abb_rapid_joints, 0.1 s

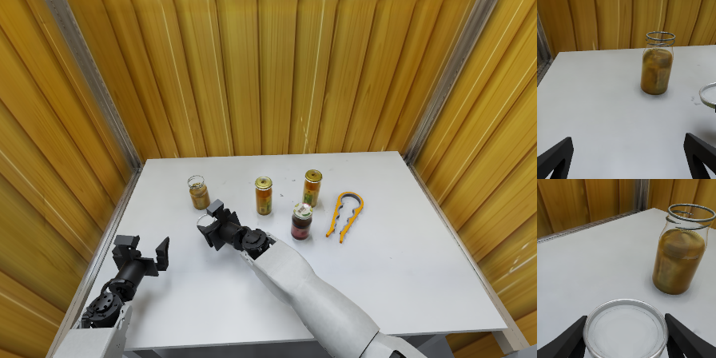R joints -24 -2 47 70 -16 -12 10, 641 247 84, 59 76 -28, 79 -61 1, 57. L joints -17 24 7 -102 24 7 7, 562 386 104, 98 -10 -19, -10 -100 1, 85. Torso joints -310. Base. Camera 154 59 747, 71 0 -70, 0 -100 0
T_ROB_R: MoveAbsJ [-24.0,-2.5,46.9,70.2,-15.5,-11.7,10.0], vmax, fine, tool0;
T_ROB_R: g_MoveTo 57.4;
T_ROB_L: MoveAbsJ [-17.3,23.6,7.4,-101.9,23.7,7.3,7.4], vmax, fine, tool0;
T_ROB_L: g_MoveTo 85.0;
Set_torso [-310.0];
Set_base [0.0,0.0,0.0];

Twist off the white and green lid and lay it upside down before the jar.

T_ROB_R: MoveAbsJ [-26.1,0.1,47.5,64.1,-15.2,-11.2,10.0], vmax, fine, tool0;
T_ROB_R: g_MoveTo 16.1;
T_ROB_L: MoveAbsJ [-20.1,22.7,8.9,-105.2,23.6,8.4,5.4], vmax, fine, tool0;
T_ROB_L: g_MoveTo 86.2;
